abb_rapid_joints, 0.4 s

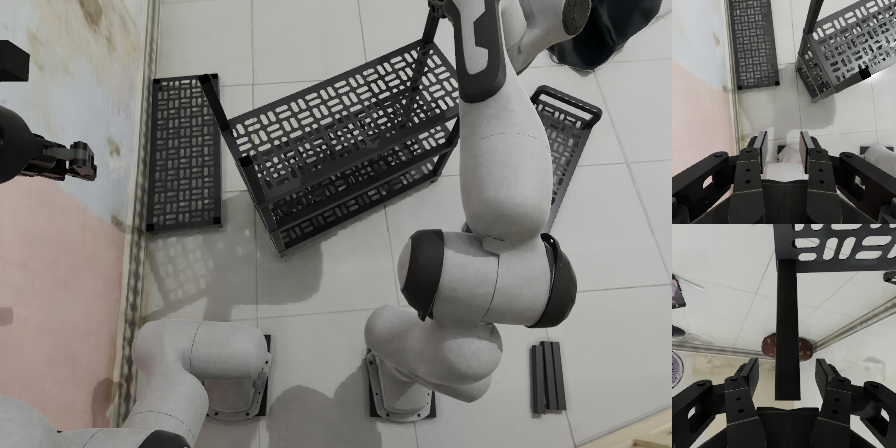R joints -28 -1 18 -104 51 138 68, 699 -267 538, 72 39 -57, -47 88 1, 50. L joints -3 -45 7 -86 5 57 -40, 180 279 747, 28 0 -96, 1 -100 0, 30. Camera -50 -39 1190, 35 0 -94, 1 -100 1
T_ROB_R: MoveAbsJ [-28.5,-1.4,18.0,-104.0,51.3,138.5,68.1], vmax, fine, tool0;
T_ROB_R: g_MoveTo 49.9;
T_ROB_L: MoveAbsJ [-3.3,-45.1,6.6,-85.9,4.8,57.4,-40.1], vmax, fine, tool0;
T_ROB_L: g_MoveTo 29.9;

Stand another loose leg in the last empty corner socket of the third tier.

T_ROB_R: MoveAbsJ [-28.6,-1.9,17.8,-103.7,51.5,138.0,68.0], vmax, fine, tool0;
T_ROB_L: g_MoveTo 29.7;
